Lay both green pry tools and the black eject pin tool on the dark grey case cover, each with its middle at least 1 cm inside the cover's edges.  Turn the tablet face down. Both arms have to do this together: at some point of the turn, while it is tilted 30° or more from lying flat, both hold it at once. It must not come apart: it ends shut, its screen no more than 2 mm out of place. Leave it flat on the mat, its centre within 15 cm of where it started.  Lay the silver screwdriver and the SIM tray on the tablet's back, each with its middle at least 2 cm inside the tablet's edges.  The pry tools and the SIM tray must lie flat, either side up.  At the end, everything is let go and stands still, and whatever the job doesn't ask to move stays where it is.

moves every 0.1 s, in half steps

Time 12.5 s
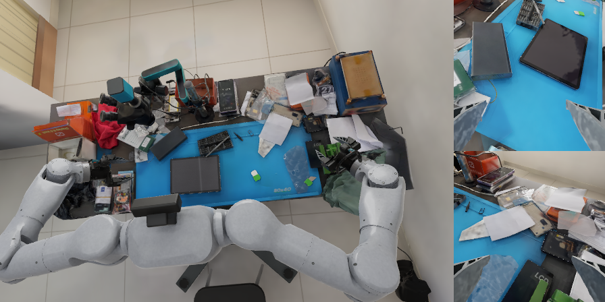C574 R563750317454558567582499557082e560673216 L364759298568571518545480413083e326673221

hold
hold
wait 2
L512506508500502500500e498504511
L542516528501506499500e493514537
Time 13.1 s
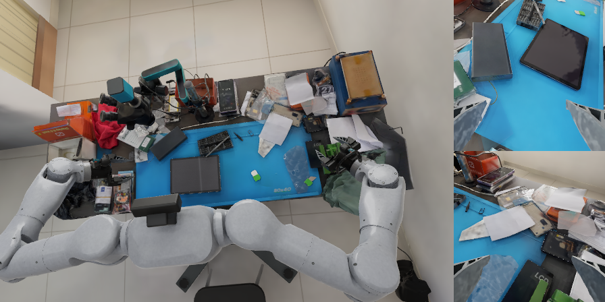C574 R563750317454558567582499557082e560673216 L366760300568571518544480412083e326674223

L582528550500512500500e491524570
L613536560499518504500e495526598
L626538558502522510500e501518615
L617534550504524517500e510500620
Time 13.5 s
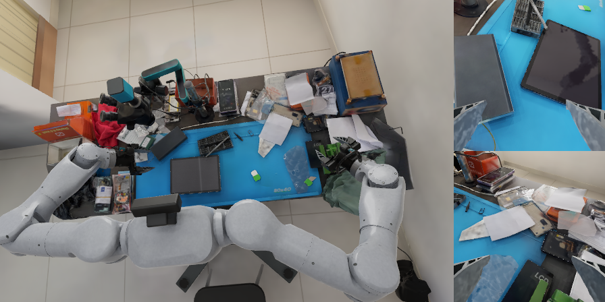C574 R563750317454558567582499557082e560673216 L386768311565575511536482408083e326678241

L593528541505524521500e518488611
L565520529505520521500e521484590
L538514515503514514500e514486556
L517504505502506504500e508494524
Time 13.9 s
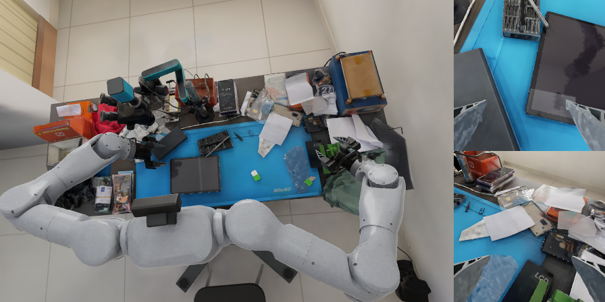C574 R563750317454558567582499557082e560673216 L398772316557582506526489404083e329676256

L504500501
hold
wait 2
L509502502499502501500e503498511
L524506509500506506500e513496536
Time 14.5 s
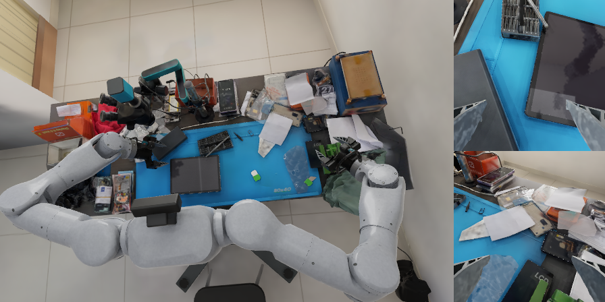C574 R563750317454558567582499557082e560673216 L399772316556583505526489404083e330675259

L547512516501514511500e527490565
L564516515501520517500e543486590
L573520515501524523500e557480601
L570522512503524524500e567478599
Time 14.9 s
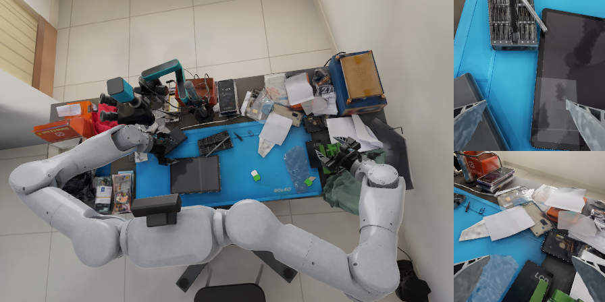C574 R563750317454558567582499557082e560673216 L411776319545589499515492401083e338672274

L561520510504524522500e569478587
L544516505504520520500e561480566
L527510503502512513500e542486541
L511504502500506506500e518494516
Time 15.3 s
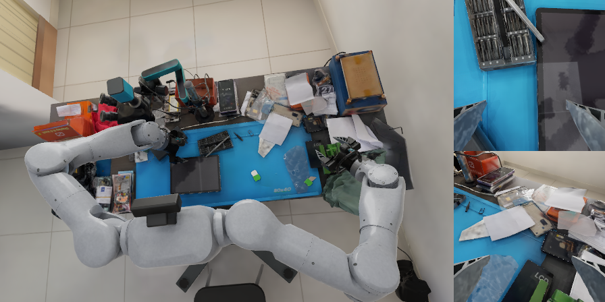C574 R563750317454558567582499557082e560673216 L419779320535594497505495400083e348669286

hold
hold
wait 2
R493502505e502500504
R477508517499494501500e506504517
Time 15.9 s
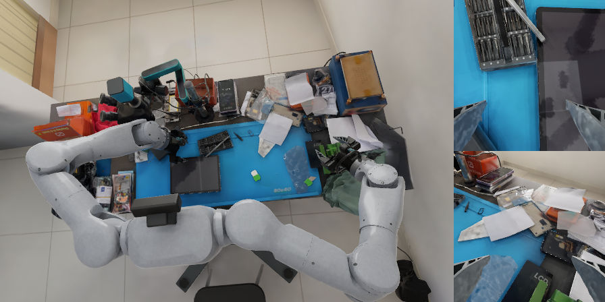C574 R562750317453558567582499558082e560673217 L419779321534594496504495400083e349669287

R449516535496486504500e515508538
R422522553493480505500e521510557
R398526564493476505500e522512574
R372530567493470505500e521512590
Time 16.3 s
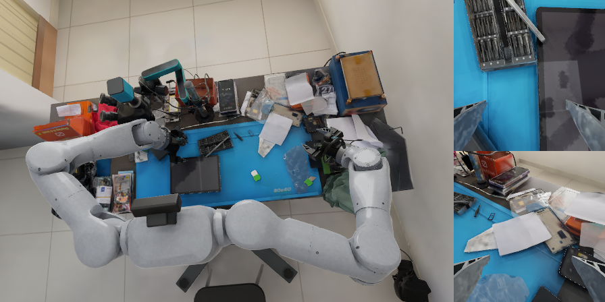C574 R547755327444559558574504568082e563675229 L419779321534594496504495400083e349669287

R349534565492466503500e518512605
R330534559490462502500e511512618
R320534547487458499500e500510627
R312532532487454496500e488508635
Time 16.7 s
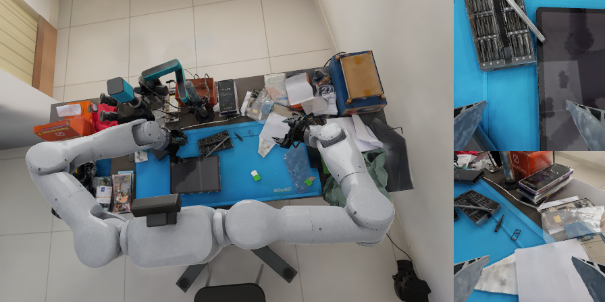C574 R515762338432563537555510583082e564677251 L419779321534594496504495400083e349669287

R309532513490452493500e475504637
R313536492490452491500e463500636
R328528481492452488500e451492631
R337524471495452485500e441490625
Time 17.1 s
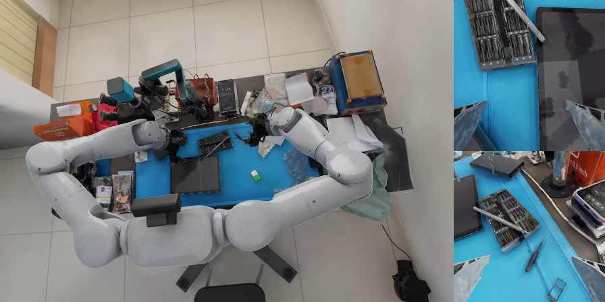C574 R481769337430570511528513595082e557677276 L419779321534594496504495400083e349669287

R355532452495454482500e432488614
R373528447498456482500e427484601
R395526443499460483500e426484587
R415524445502464483500e428484573
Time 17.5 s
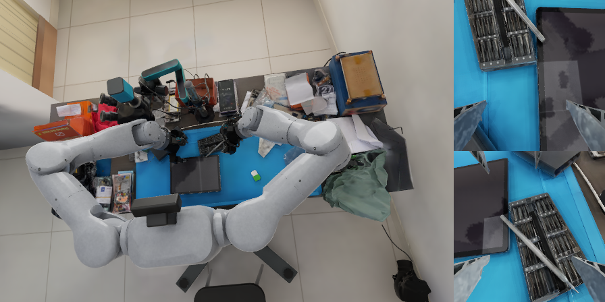C574 R458775327439579492502512599082e544674295 L419779321534594496504495400083e349669287

R435522449502470483500e433484558
R451518458501474487500e443486545
R467514468501480490500e456490533
R482510481501490493500e473494518
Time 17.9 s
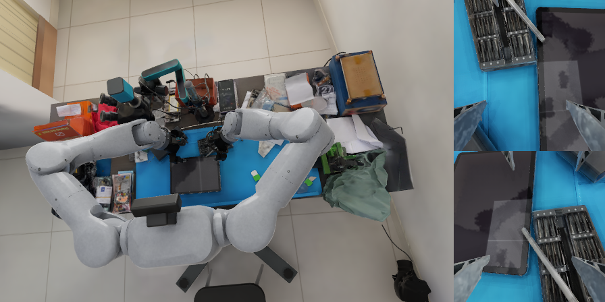C574 R449778320447583484488512599082e534672303 L419779321534594496504495400083e349669287

R492504490e489498506
hold
hold
hold
hold
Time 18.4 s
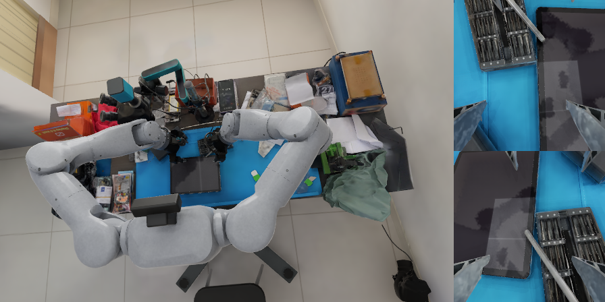C574 R449778319448584483487512598082e533672304 L419779321534594496504495400083e349669287

R500502500500500500460 L499506499500500500460
R501504499500500500460 L499514499500500500460
R500504497500500500460 L500518497500500500460
R500504497500500500460 L500520497500500500460
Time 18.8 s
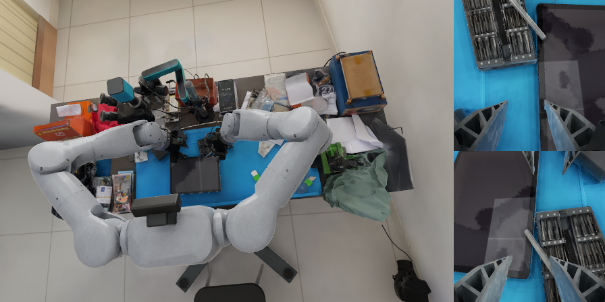C574 R449779319448584484487512599029e533672304 L419781320535594496504495400030e349671287

R501506496500500500463 L497520497500500500463
R501506496500498500479 L497520497500500500480
R501506496 L498520493
R501504496 L500520492
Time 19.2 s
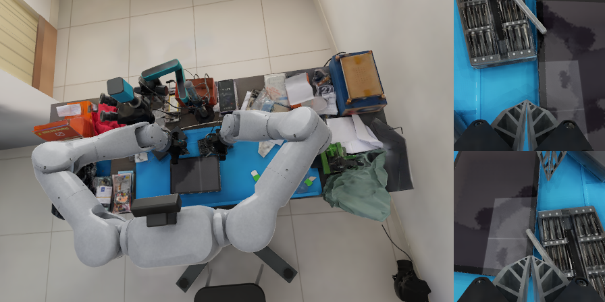C574 R449779318448584483487511598000e533672304 L419785320535594496504495400000e349672288

R503506497 L499520486
R501506499 L499518483
R501510496 L500512473
R501514496 L500506470
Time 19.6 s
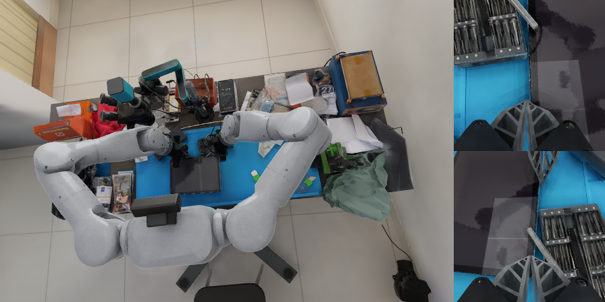C574 R449781318448584483487512598000e533673304 L419787316535594497503495400000e349674287

R501516496 L500502467500498500500
R503514497 L500502473
R502518491 L500502476
R504524487 L499502480499498499500
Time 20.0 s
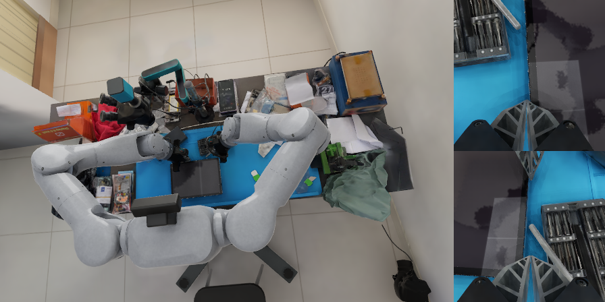C574 R449784317448584483487511598000e533674304 L420787312535594497504496400000e347674286

R504526484 L498502479
R503518479500498500500 L498502479497498497500
R503510473 L499502477497498494500
R503506467 L499502477498500493500
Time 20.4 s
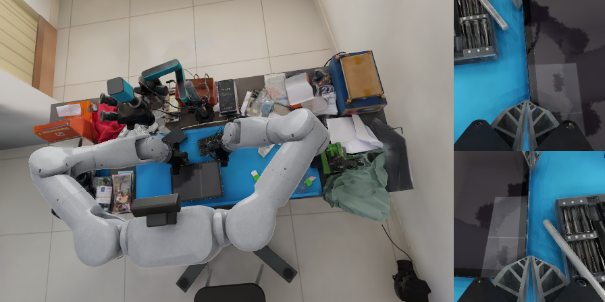C574 R450787313448584483486511598000e533676304 L420787308537593497504494400000e345675284

R505506477 L499502483
R504504474 L498502482497498494500
R504502471499498499500 L499502477495498493500
R504502466 L497502470495500493500
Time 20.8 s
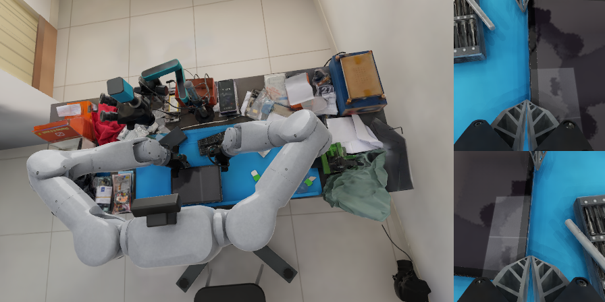C574 R450787307449584483485511598000e534676303 L420787305541591495504493400000e343675282

R504500471 L500502470498500493500
R507500471 L501502469497498492500
R507500471500498500500 L501502466495498490500
R506500470 L501502466495500490500
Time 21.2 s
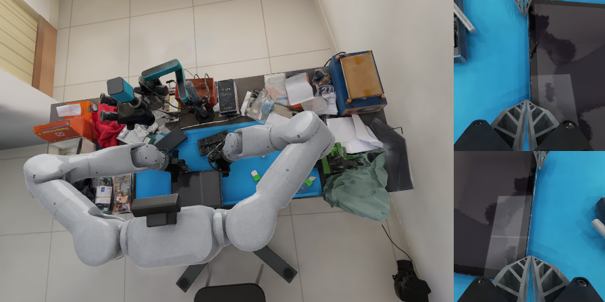C574 R451787302449584482484511598000e536676302 L421787300546589494504491400000e341676279

R503500479 L499502472497500494500
R503500479 L499502472497500494500
R506500476 L500502470498500490500
R506500470499498501500 L501502466497500489500
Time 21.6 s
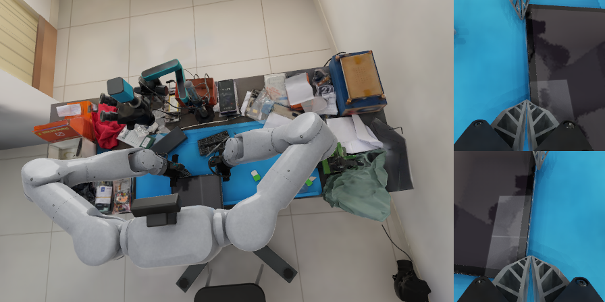C574 R451787297449584482484511598000e537676301 L422787294552585492502490401000e339677276

R505502477 L500502473495498493500
R502490491 L499490486
R503476500 L498476496
R502478504 L499478501
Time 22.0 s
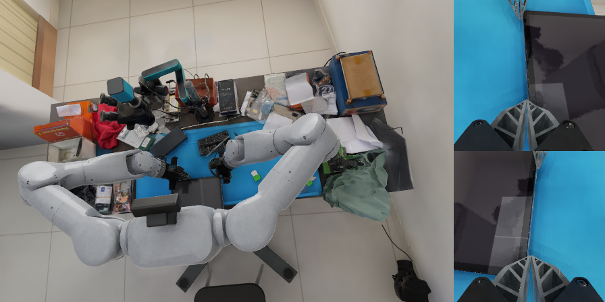C574 R452785295449584481483512598000e539675300 L422785292553584491502488401000e337676273

R504490496506490508500 L493488493507508493500
R509496484511480515500 L486496482515518487500
R512498484508486512500 L485500481509514490500
R512498484508486512500 L485498481511514488500
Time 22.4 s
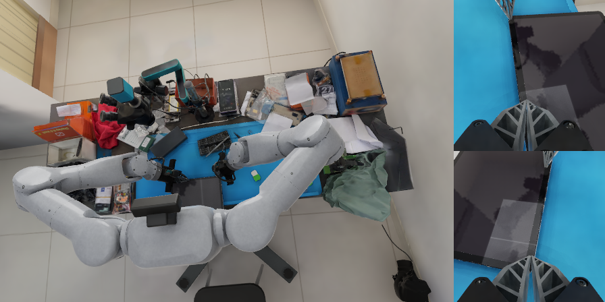C574 R453784293444580480471503596000e541675298 L420784289559580491490497401000e334676269

R512496481512482516500 L483496480516518485500
R511498485509486514500 L483500480511512491500
R511498485509488514500 L486498482512512490500
R512498484514482518500 L486494479516518485500
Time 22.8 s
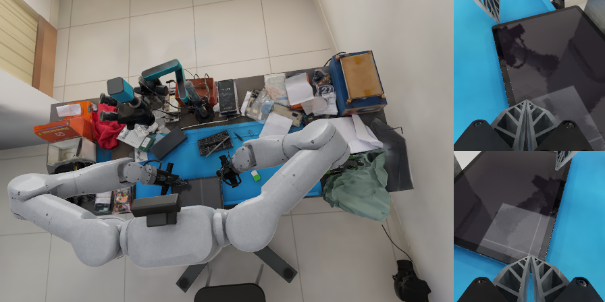C574 R454783289437575480460491591000e544675295 L418783285565575492478509403000e332676264

R512500484510488512500 L486498482512512490500
R511500485510488512500 L487500485514510488500
R510496480514482518500 L485496481519516485500
R512500484509488514500 L484500482512510490500
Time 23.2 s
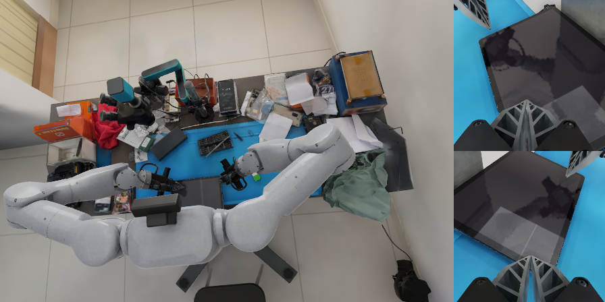C574 R456782286432570479451478585000e547676292 L415783281571570492468522408000e329676258

R512502487510490512500 L486500482512510490500
R510500483516484515500 L486498479519514488500
R512500484512490511500 L488500481512508492500
R512500484512490508500 L489500482513510495500
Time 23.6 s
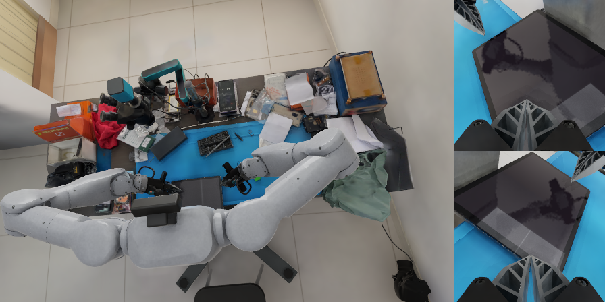C574 R458782283428566479446465577000e550676289 L413782278574567493462534414000e327677252

R510498480517484508500 L488498478520516496500
R508498483512488505500 L489498482513510498500
R506498484512488505514 L492496482513510495514
R509498481519484506505 L491496481520516496505
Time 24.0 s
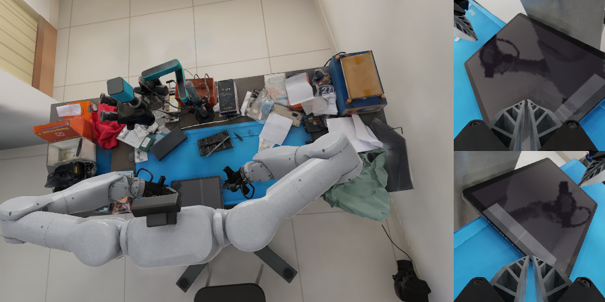C574 R460782280428566479440455566005e551677287 L410782274575566493453545424005e326677247

R506498484512490505500 L492498485513508498500
R505498486514492505500 L495494485517506496500
R508498483523488507506 L490496478525510496506
R506498484514494505506 L494496483517504496506
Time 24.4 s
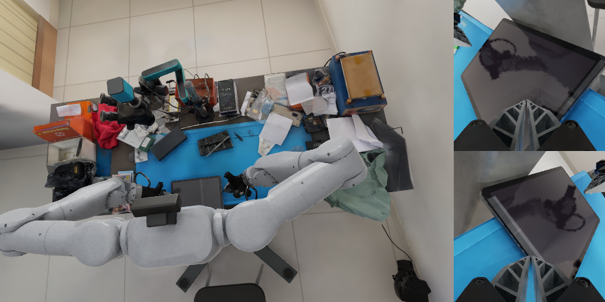C574 R461782276426565481437445554002e554677283 L408782270575566496448555435003e325678238

R506498484516494504507 L494496483517502496507
R506498481524490506506 L492496479527508497506
R504498484514494505505 L496496483517502499505
R506500484516494504507 L496496483517502499507
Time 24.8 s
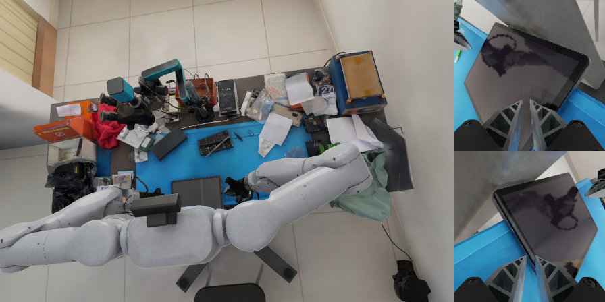C574 R462781274425565485436437544008e556677279 L407782267575566502446563444008e325678229

R508500480526490504506 L493496478527508500506
R505498483516496504500 L496496483517502496500
R504498484516496504507 L498496482517502496507
R505500483526490504507 L492500476527508500507
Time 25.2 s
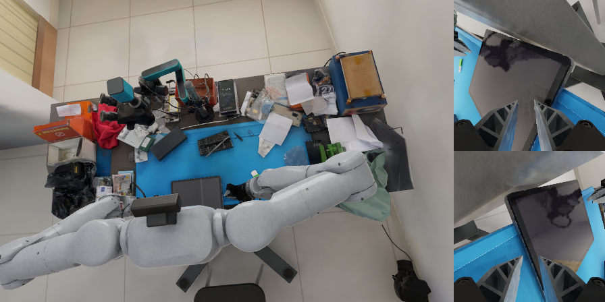C574 R463781270424565491435428527018e559677274 L405782263576565509443572462018e327679217

R504498474529490507511 L493498472530506500510
R504498474526490507507 L493498475528506499507
R505500480514496505500 L496498483517502499500
R504502484514496505506 L495500485515502498506
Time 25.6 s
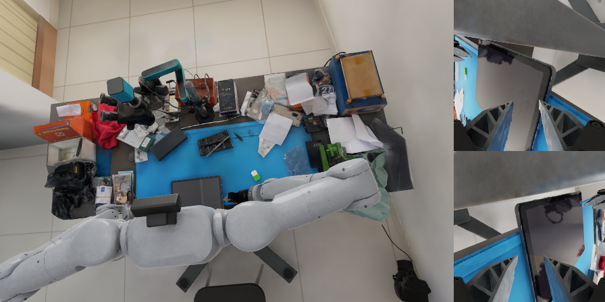C574 R463781266422562497438422510027e561678269 L404782259576562517441578478028e330678207

R503502481519492506506 L496496483521504498506
R505502480516494504500 L495500479518504501500
R506504484511498502505 L496500480514500499505
R504502484510498504505 L496500483513498498500
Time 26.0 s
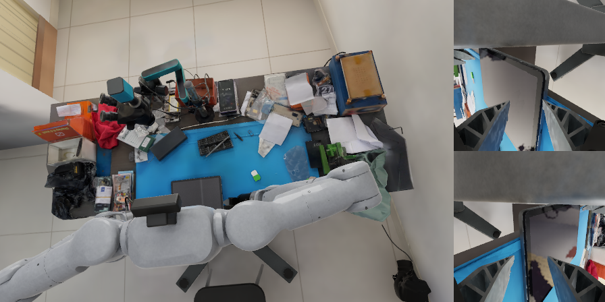C574 R463781264420559501441420498034e561679268 L403781257577559524441580491035e332677203

R505502483510498504500 L496500480510498498500
R506504484509500502500 L496500483507500498500
R505504486 L498500485506498497500
R504504487501502501500 L498500487503496497500
